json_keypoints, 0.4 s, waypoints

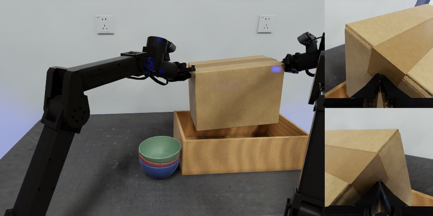R 454 -440 349, 75 56 -36, 50 -83 -24, 0. L 465 -125 323, 55 -77 -32, -73 -63 26, 0. Camera -326 29 521, 92 -7 -38, -7 -100 0
{"right": {"points": [364.1, -506.7, 392.7, 448.7, -431.4, 351.6, 458.7, -448.0, 346.7]}, "left": {"points": [398.8, -32.1, 361.2, 457.8, -131.0, 325.9, 472.4, -118.4, 320.7]}}

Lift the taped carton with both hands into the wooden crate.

{"right": {"points": [365.2, -530.9, 353.5, 442.5, -446.4, 316.4, 453.5, -461.7, 309.9]}, "left": {"points": [395.2, -63.9, 335.4, 459.2, -162.4, 309.4, 473.8, -149.7, 304.4]}}
